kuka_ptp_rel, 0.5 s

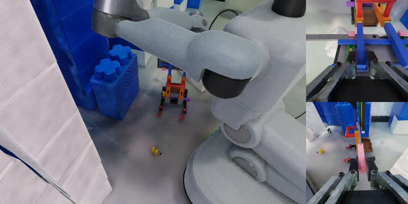R joints 37 -45 -119 119 35 15 -32, 219 -279 316, 66 57 -49, 64 -77 -4, 14. L joints -33 -74 82 -114 48 -22 50, 373 -134 368, 30 -36 -88, 76 65 0, 16. Camera -143 566 1000, 50 -44 -75, -66 -75 0

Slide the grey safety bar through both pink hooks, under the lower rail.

R: PTP_REL {A1 0.94, A2 1.95, A3 -1.41, A4 0.80, A5 0.16, A6 -1.15, A7 2.51}
R: GRIP(0.0)
L: GRIP(0.0)
